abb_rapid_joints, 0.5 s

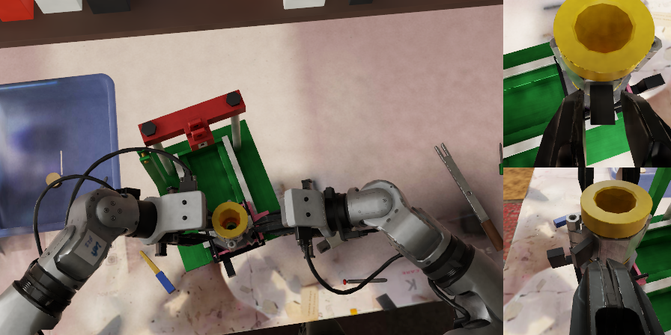R joints -45 -53 31 -19 47 30 50, 245 -4 103, 0 90 -43, 100 0 0, 2. L joints -70 78 -56 -15 -50 27 -58, 253 72 94, -3 -72 -69, -100 4 0, 26. Camera 107 22 899, 27 -3 -96, -9 -100 0
T_ROB_R: MoveAbsJ [-44.8,-53.3,30.8,-18.9,46.6,29.8,49.6], vmax, fine, tool0;
T_ROB_R: g_MoveTo 1.7;
T_ROB_L: MoveAbsJ [-69.9,78.5,-56.4,-15.5,-50.4,27.3,-57.7], vmax, fine, tool0;
T_ROB_L: g_MoveTo 26.0;

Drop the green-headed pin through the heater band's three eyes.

T_ROB_R: MoveAbsJ [-43.9,-55.3,29.4,-18.6,47.3,28.9,51.1], vmax, fine, tool0;
T_ROB_R: g_MoveTo 1.3;
T_ROB_L: MoveAbsJ [-70.0,79.3,-56.3,-15.4,-50.3,28.2,-58.0], vmax, fine, tool0;
T_ROB_L: g_MoveTo 26.5;
